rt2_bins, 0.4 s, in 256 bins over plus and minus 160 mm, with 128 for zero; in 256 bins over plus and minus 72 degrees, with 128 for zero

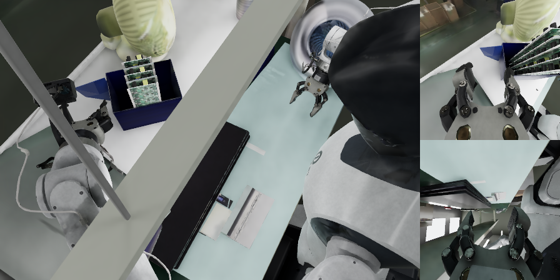R 227 -334 161, 12 65 -75, -98 18 1, 79. L 602 172 547, 61 -67 -41, -72 -69 7, 64. Camera 169 409 1187, 23 -42 -88, -87 -49 0

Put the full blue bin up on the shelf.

0 128 128 128 128 128 128 85 129 136 128 128 128 129 86
